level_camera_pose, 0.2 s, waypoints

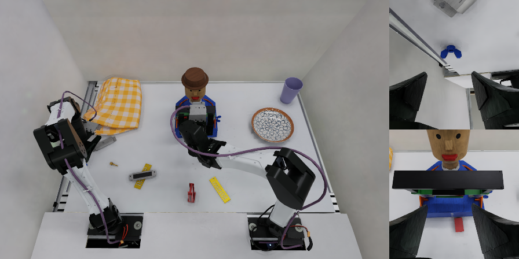R -10 748 509, -2 23 97, 100 1 2, 75. L -511 873 413, -8 96 -28, 95 0 -30, 79. Camera 935, -2 85 53, 100 2 0
R497687377498523597600501502075 L372718353492596472595500470079

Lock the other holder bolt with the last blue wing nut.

R497687377498523597600501502076 L373720354491596473595500468054
